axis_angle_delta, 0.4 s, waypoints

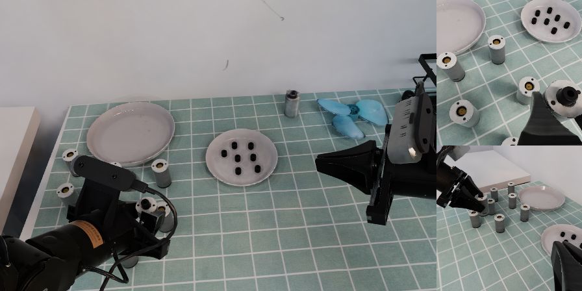R 317 -90 195, 41 85 -32, 90 -44 -1, 0. L 303 158 112, 69 -33 -65, -43 -90 0, 30. Camera 18 36 566, 67 3 -74, -1 -100 -5

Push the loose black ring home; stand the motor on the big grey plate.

right position: 2.4 7.7 -0.7; rotation: -0.02 0.02 1.00 11.3
left position: 2.2 -12.6 0.6; rotation: -0.12 -0.19 -0.98 14.8; gripper: 1.4
